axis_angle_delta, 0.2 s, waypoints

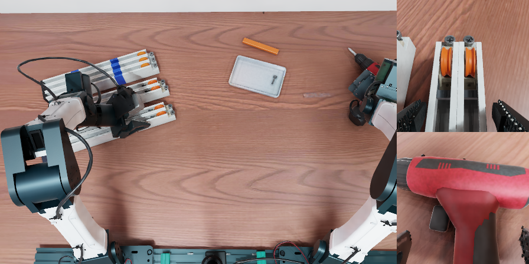R 446 -452 53, 55 -42 -72, -67 -74 -8, 87. L 378 199 52, 24 -74 -63, -95 -32 1, 51. Camera 21 10 900, 34 4 -94, 1 -100 -4

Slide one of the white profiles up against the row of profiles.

right position: -2.4 1.3 2.5; rotation: 0.29 0.96 0.04 2.0; gripper: 8.8
left position: 1.0 0.2 5.6; rotation: 0.65 -0.40 0.65 3.9; gripper: 5.4
